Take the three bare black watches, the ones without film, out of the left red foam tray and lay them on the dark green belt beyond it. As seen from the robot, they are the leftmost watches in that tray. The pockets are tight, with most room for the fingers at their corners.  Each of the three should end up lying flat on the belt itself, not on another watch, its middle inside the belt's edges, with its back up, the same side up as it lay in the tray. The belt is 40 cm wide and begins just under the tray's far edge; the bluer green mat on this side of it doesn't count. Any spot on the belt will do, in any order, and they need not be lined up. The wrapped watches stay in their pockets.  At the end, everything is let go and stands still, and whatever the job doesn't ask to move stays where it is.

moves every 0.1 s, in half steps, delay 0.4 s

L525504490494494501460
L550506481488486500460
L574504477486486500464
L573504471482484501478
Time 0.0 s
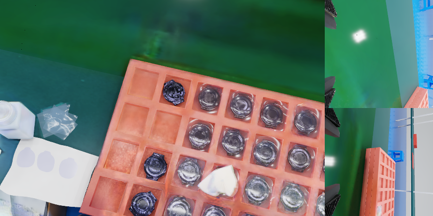C576 R601667298494529595600503505082e574689180 L415669342547560564583496444082e382662234

L574504465480482501494e482454527
L587506457478480501500e472442518
L594504452474476500500e459424510
L596510448470472500500e459414510
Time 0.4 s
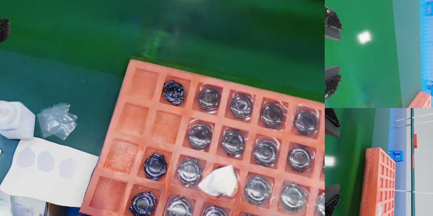C576 R601667298494529595600503505082e574689180 L423671340541565564587493452044e382659237

L564518453472476500500e469432506
L558528453472478502500e480444513
L564524465478482503500
L572516468482486501500
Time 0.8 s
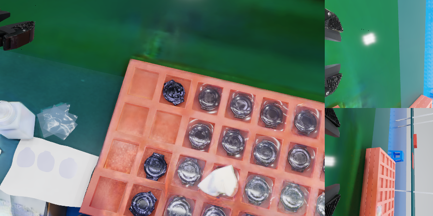C576 R601667298494529595600503505082e574689180 L437670336535569563591489461043e378651240

L546508479488492500500
L548506481490492499500
L558506480486486502500
L580510468484486500500e538512551
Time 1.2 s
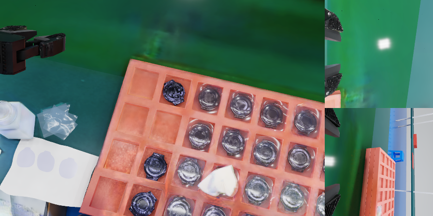C576 R601667298494529595600503505082e574689180 L449674329525579555596485478043e376644244

L554504482490492499500e516488530
L548504481490492499500
L555506478486486500500
L578510469484486498500
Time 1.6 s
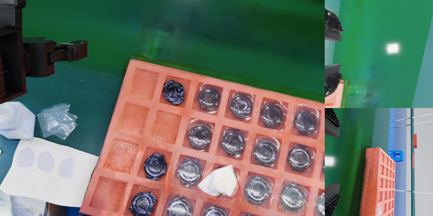C576 R601667298494529595600503505082e574689180 L460676325520584550598484489043e381645251

L548506481490492501500e511456537
L542506480490492503500e513450536
L551508475488484502500
L568510466484484502500
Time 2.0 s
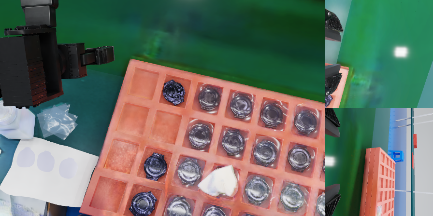C576 R601667298494529595600503505082e574689180 L471677321516589543598482500043e387644259

L543506478490492501500e527452537
L537504473492492503500
L543510460486486502500
L557516445484486502500
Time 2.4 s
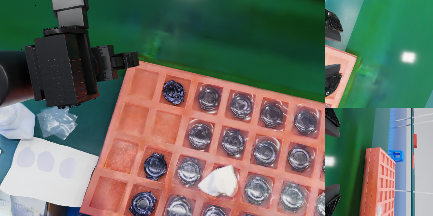C576 R601667298494529595600503505082e574689180 L481679316512593536598483512043e392635267

L532508467490492501500
L523510460490492501500
L525514446486484502500e533472522
L532520429484484502500e546470526
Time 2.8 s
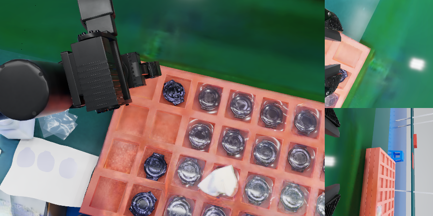C576 R601667298494529595600503505082e574689180 L490681309508595529596485523043e399628274

L518510457492492501500
L510512454490492501500
L508516440486486500500
L509522422482484501500e530494514
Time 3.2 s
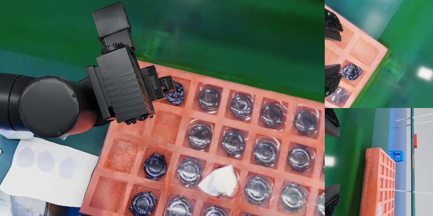C576 R601667298494529595600503505082e574689180 L495683299505598520594488533043e406624279

L503514451488490502500e520486509
L502510459492494501500
L504510455490490501500
L505514447488490502500
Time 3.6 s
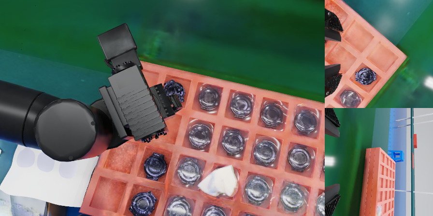C576 R601667298494529595600503505082e574689180 L497686288504599512590492543043e411623281

L504512459490492501500
L502506471494496501500
L501504478496496499500
L501504478496496499500
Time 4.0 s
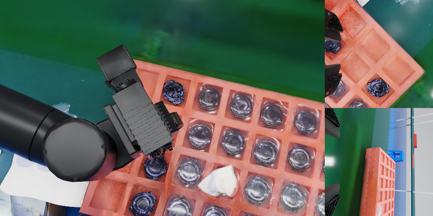C576 R601667298494529595600503505082e574689180 L497688280502600506587496549043e415623282

L503506479494496501500
L503504481
L502504484496498501500
L501504482496496501500
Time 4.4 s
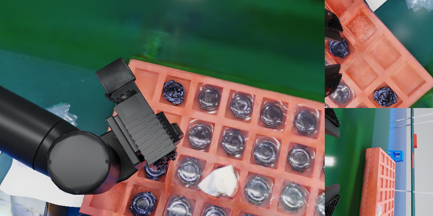C576 R601667298494529595600503505082e574689180 L497690275502600502585497553043e417624283

L501504482
L500502488
L499502494
hold
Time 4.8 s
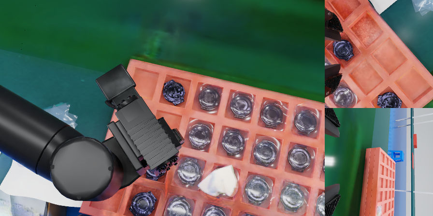C576 R601667298494529595600503505082e574689180 L498690272501600500583499555043e419625283

hold
L499512496
L499518494
L499520494
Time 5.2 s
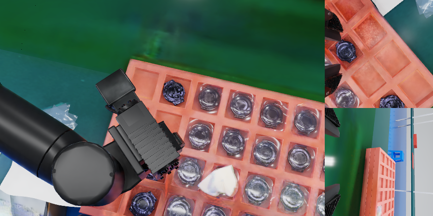C576 R601667298494529595600503505082e574689180 L498691271501600499583499555043e420626284

L499518496498500498500
L499516496
L498516498
L498514498
L498512498
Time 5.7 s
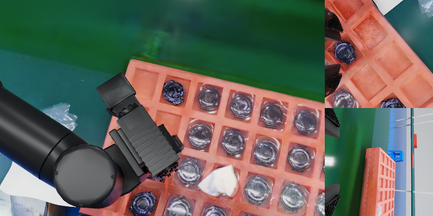C576 R601667298494529595600503505082e574689180 L498694270502600499583499555043e420627283

L498508500
hold
hold
hold
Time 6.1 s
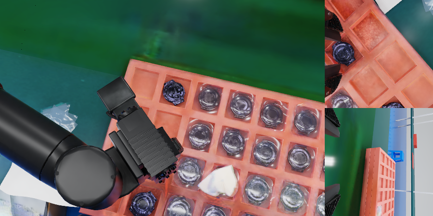C576 R601667298494529595600503505082e574689180 L498697269502600498583499555043e419629283

hold
L500506502
L500512502
L500516502
L500514502
L500510502
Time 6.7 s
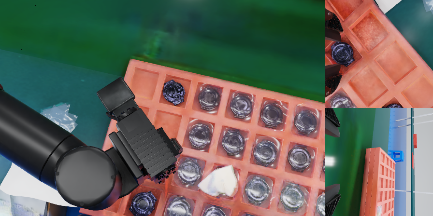C576 R601667298494529595600503505082e574689180 L498697269502600498583499555043e419630283

L500510500
L500506500
hold
L500502502
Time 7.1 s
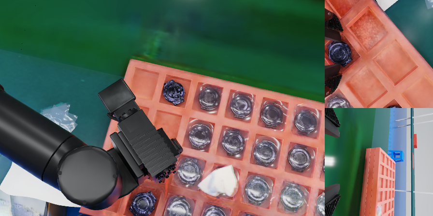C576 R601667298494529595600503505082e574689180 L498700270502600498583499555043e419631283

hold
hold
hold
hold
hold
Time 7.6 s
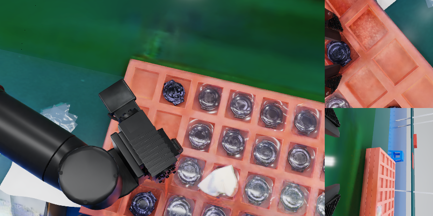C576 R601667298494529595600503505082e574689180 L498700270502600498584499555043e419631283

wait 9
L503504504
L505506505
L505504505
L503504504
L503502504
L503502504
L503502504
L503500504
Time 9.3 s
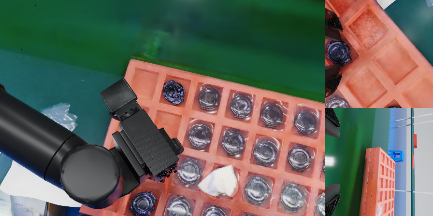C576 R601667298494529595600503505082e574689180 L498700270502600498583500555045e419631283

L503500504
L503498504
L503494504
L501490504
L501490504
L500492502
L500494500
L500496500
L500496500
L500496500
L500496500
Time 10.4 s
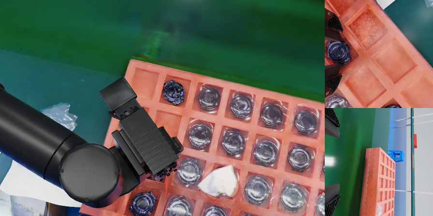C576 R601667298494529595600503505082e574689180 L498700270502600498583499555043e419631283

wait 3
L500502498
L497504494
L497506496
L500510498
L500508500
L500506500
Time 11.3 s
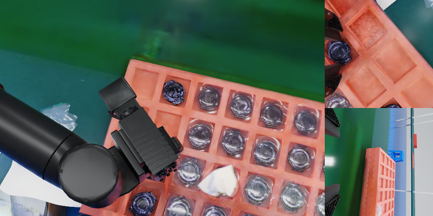C576 R601667298494529595600503505082e574689180 L498699270502600498583499555043e419631283

L502504502
L503504504
hold
hold
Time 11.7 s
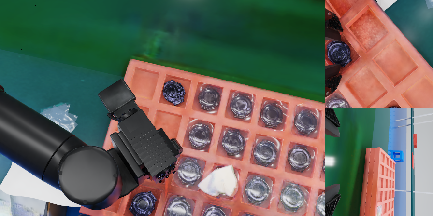C576 R601667298494529595600503505082e574689180 L498700270502600498583499555043e419631283

hold
hold
L504502501
L507504503
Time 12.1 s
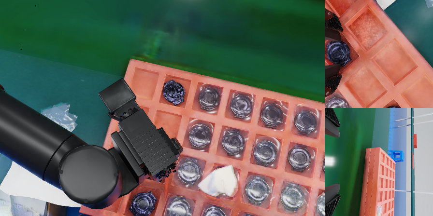C576 R601667298494529595600503505082e574689180 L498700270502600498583499555044e419631283

L505504503
L505502503
L505502503
L504502501
L504500501
L505500503
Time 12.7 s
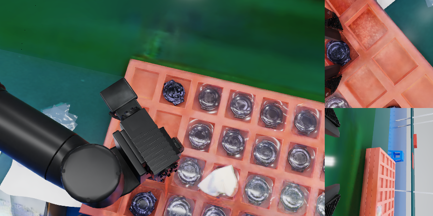C576 R601667298494529595600503505082e574689180 L498701270502600498583500555045e419631283

L505498503
L505496503
L502492502
L500488500
L498490500
L498494500
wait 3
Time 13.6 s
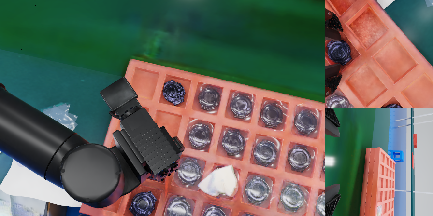C576 R601667298494529595600503505082e574689180 L498699270502600498583499555043e419631283

L498498498500502500510
L496500499500502500510
L496506499500500500508
L498510498
L500510498
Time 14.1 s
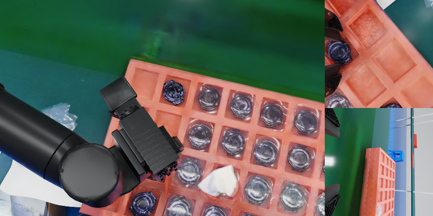C576 R601667298494529595600503505082e574689180 L498699270502600498583499555045e419630283

L498510498
L500508498500500500495
L498508498500500500495
L495506497500500502495
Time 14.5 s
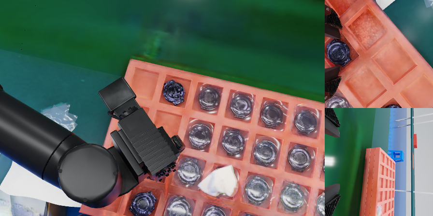C576 R601667298494529595600503505082e574689180 L498700270502600498584499555053e418631283

L493506495
L493506497
L494506501
L496506503
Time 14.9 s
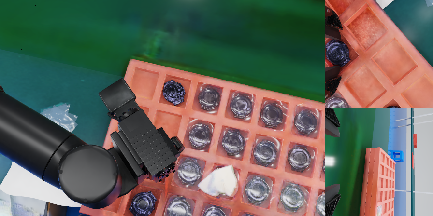C576 R601667298494529595600503505082e574689180 L498701270502600499583499555048e418631283

L499506504
L500506502
L502504500
L504504497
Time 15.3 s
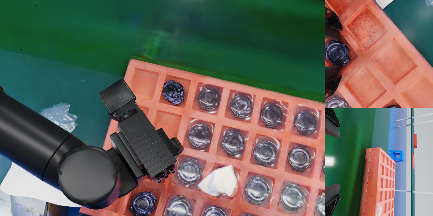C576 R601667298494529595600503505082e574689180 L498701270502600499584499554047e419631283

L503504493
L501504494
L497506492
L497506494
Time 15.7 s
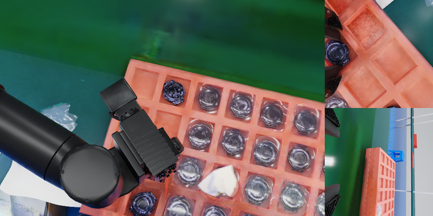C576 R601667298494529595600503505082e574689180 L498701270501600498583500555047e419631283

L496506499
L496506499
L498504498
L497504496
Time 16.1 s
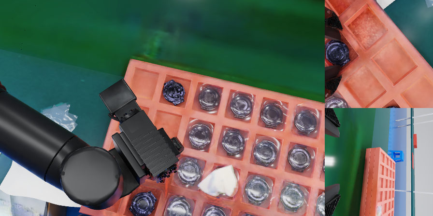C576 R601667298494529595600503505082e574689180 L498701270502600499583499556047e419631283

L497504496
L498504498
L498504498
L498504498
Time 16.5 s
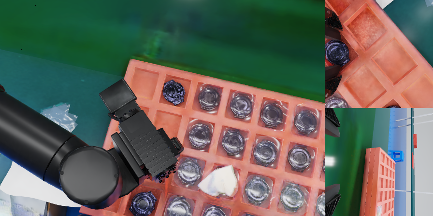C576 R601667298494529595600503505082e574689180 L498701270502600499584499555047e419631283

L498504498
L498504498
L498504498
L498504498
L498504498
L498504498
L496504501498500500495
L494506501498500500495
L498506498500500500495
L501506494500500500508
L499506496
L498504498
L498498498
L500494500
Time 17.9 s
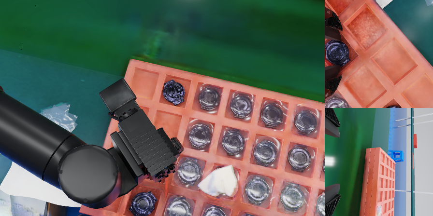C576 R601667298494529595600503505082e574689180 L498701270502600499584499555047e418631283

L500484500
L500476500
L502462502500504500500
L502454502500510500500
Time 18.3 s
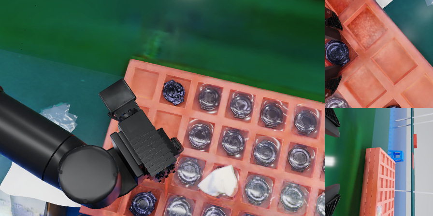C576 R601667298494529595600503505082e574689180 L498701270502600498584499555047e418631283

L502468502502508498500
L503486506
L502496502
L503498504
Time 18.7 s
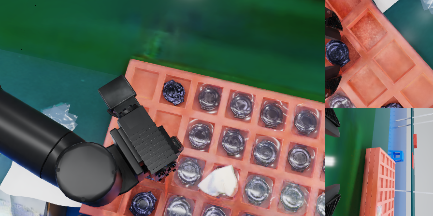C576 R601667298494529595600503505082e574689180 L497695270501600497586501552047e418629283

L503498504
L503496504
L502496502
hold
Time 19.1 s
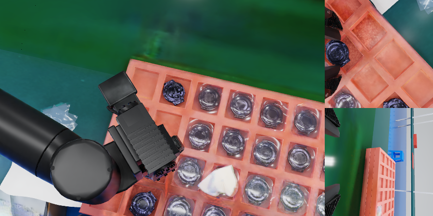C576 R601667298494529595600503505082e574689180 L497693270502600498586500551047e417627283

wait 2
L511500521
L522500539
L532500556500500502500
L537500561
L532500552
L530500552
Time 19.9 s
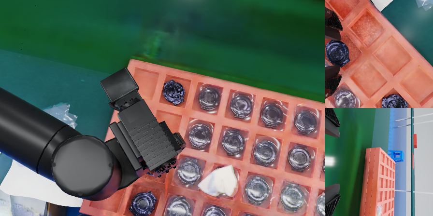C576 R601667298494529595600503505082e574689180 L499693274502600498586499551047e418627283

L534500558500502500500
L538500565
L537500563
L537500563500500502500
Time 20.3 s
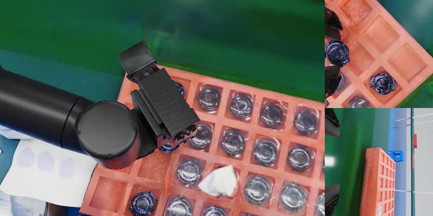C576 R601667298494529595600503505082e574689180 L506693285501600498587500550047e423627284

L537500563
L537500561e543512504
L535500564500500500500e545514502
L537502561
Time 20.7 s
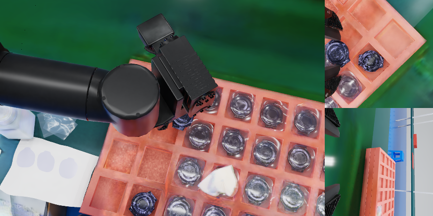C576 R601667298494529595600503505082e574689180 L513693298501600499587500549047e429627285

L537502561500502502500
L539500561
L537500561
L535502564
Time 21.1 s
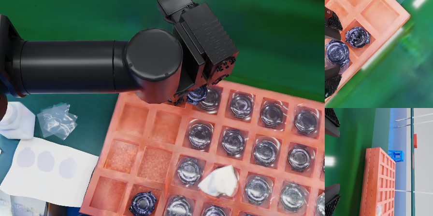C576 R601667298494529595600503505082e574689180 L520693311501600499587500549047e438627286

L537504563e575510487
L537504559e582510480
L528530540
L518544528
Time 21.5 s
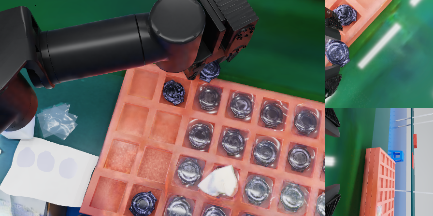C576 R601667298494529595600503505082e574689180 L527693324500600500588500548047e451627285

L508540515
L503536506
L500532502
L500526498
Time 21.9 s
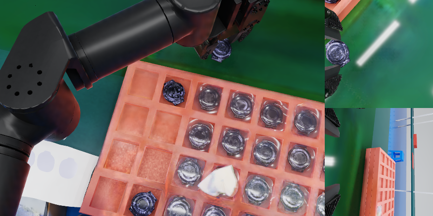C576 R601667298494529595600503505082e574689180 L533697334501600500588499548047e463628282

L502516498
L502510498
L504508499
L504508499
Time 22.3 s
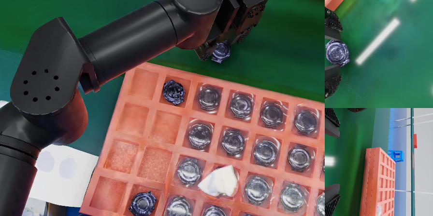C576 R601667298494529595600503505082e574689180 L533703335501600501588499548047e465629281

L504506499498502502514
L502506500498502502510
L502502500499502504507
L502498500
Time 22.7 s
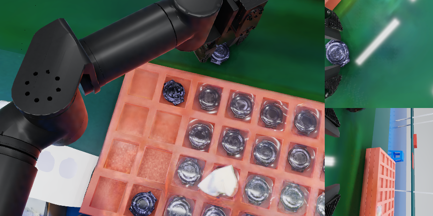C576 R601667298494529595600503505082e574689180 L533704335501600501588498548047e465629281

L502482498
L502468500
L504474501
L504488501
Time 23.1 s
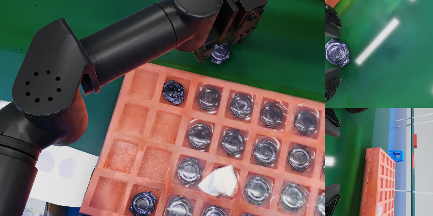C576 R601667298494529595600503505082e574689180 L533704335501600501588499548056e465629281

L504498499
hold
hold
hold
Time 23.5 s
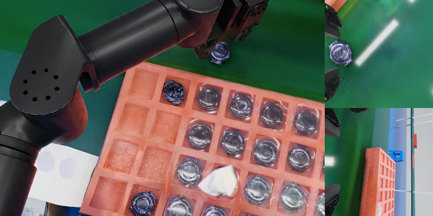C576 R601667298494529595600503505082e574689180 L533700335500600501588499548056e465627282

hold
L497470492500500500486
L494440485500500500486
L481450468500498498489
L470478448500498498495e422516517
L464496434e419522514
L482500458
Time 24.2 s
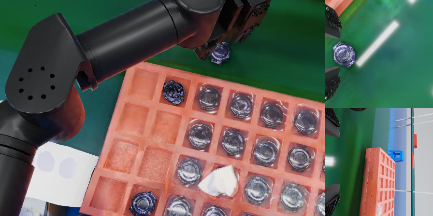C576 R601667298494529595600503505082e574689180 L533695333500600500588500547047e461627283

L478498461
L468502448500498500500
L462502435
L476502457
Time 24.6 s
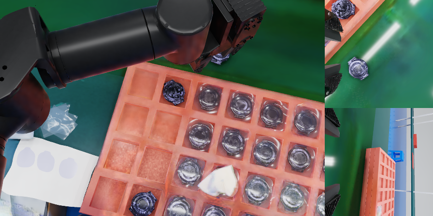C576 R601667298494529595600503505082e574689180 L528691322501600500588499548042e449627285

L476502457500498500500
L468502446
L462502435
L474504459
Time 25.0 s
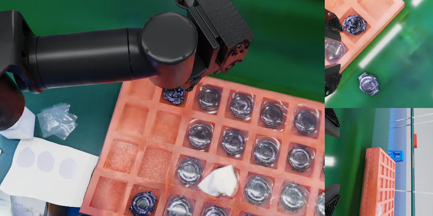C576 R601667298494529595600503505082e574689180 L523691312501600500588499548042e440627286

L476502459
L470502448500496500500
L464502434
L474502457
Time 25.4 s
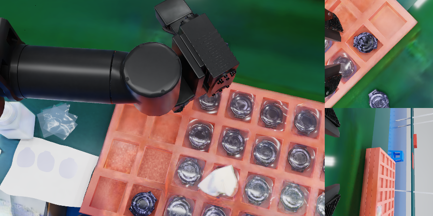C576 R601667298494529595600503505082e574689180 L517691301501600500587499549042e433627286

L476502459
L470500448
L464502434498500500500
L476502459
